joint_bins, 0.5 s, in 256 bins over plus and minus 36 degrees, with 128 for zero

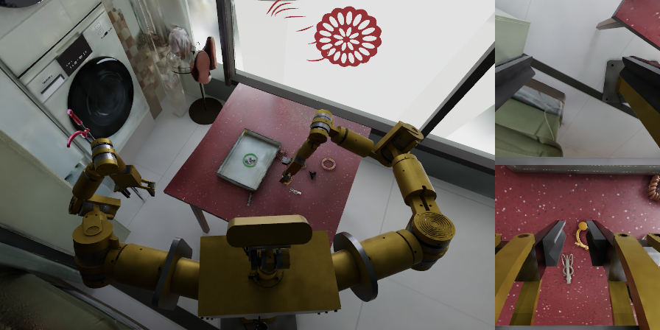R joints -19 67 28 -85 69 96 8, 419 -138 65, 9 20 -97, 88 -47 -1, 25. L joints 35 49 -63 -113 -77 135 -69, 346 485 91, -2 -1 -100, 1 -100 1, 91. Camera -160 41 1217, 49 -1 -87, -4 -100 -1

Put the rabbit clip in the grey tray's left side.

124 106 122 88 142 146 137 72 128 128 128 128 128 128 128 255
